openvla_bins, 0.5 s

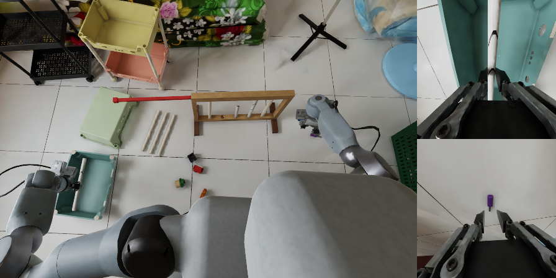R 580 -35 1201, 41 35 85, 23 -93 27, 29. L -619 224 1075, -12 23 96, 98 15 9, 16. Camera 1201, 0 -28 -96

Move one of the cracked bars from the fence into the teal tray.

128 128 128 128 128 128 75 122 136 159 114 114 129 0
